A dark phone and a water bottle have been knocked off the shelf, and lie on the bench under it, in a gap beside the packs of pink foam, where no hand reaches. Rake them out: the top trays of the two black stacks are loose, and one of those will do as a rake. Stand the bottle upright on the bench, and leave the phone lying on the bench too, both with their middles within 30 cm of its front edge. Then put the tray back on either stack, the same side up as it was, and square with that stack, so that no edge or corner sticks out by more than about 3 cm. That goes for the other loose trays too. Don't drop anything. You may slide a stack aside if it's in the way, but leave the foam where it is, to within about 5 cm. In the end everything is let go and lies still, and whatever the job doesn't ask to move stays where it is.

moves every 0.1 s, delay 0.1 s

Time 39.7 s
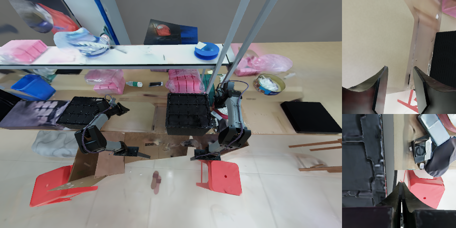C562 R585675355501592538600501496000 L395693366542556572575434507044

R495518507 L586465495500518462508
R496511507502502499500 L585465494498521462513
R498504506503502499500 L584471492494523462509
R499499506503502499500 L583475491492524462514
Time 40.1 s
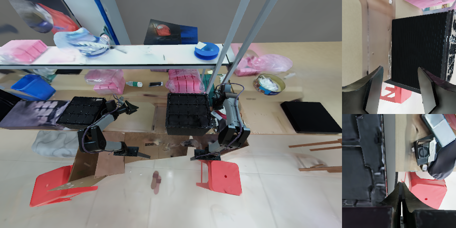C562 R583680356500593538600501496000 L421687366570538560549413499060

R499499504502501499500 L582474489492524463509
R499499503 L581470488493524463513
R499499502 L578466488494525463508
L551468491498518473505
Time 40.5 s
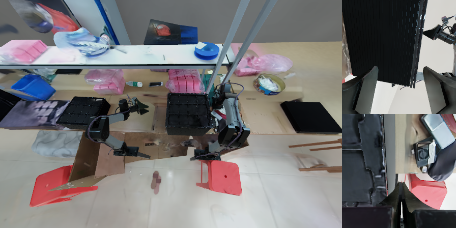C562 R583680357501592539600501496000 L447686364591516539516401505076

L525469493502511482500
L507466497507505489500
L502474499508503494500
L502483499506503496500
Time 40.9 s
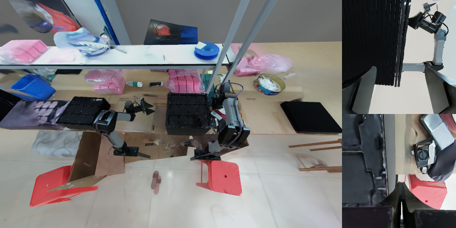C562 R583680357501592539600501495000 L454681363594504533502400506076

L501487499505503498500
L501490499504503498500
L501494500503502499500
L501497500
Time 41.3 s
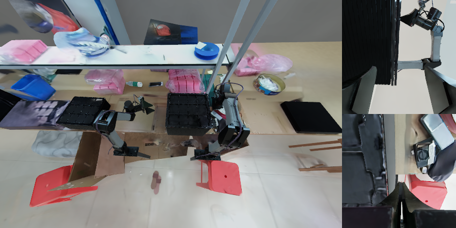C562 R583680357501592539600501495000 L454678362595501530500400502076

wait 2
L500502501
L500502501
hold
L500502501
L500502501
L500502501
L500502501
L500502501
L500502500
R498498500 L512504499499505501500
R496496500 L524505498499509501500
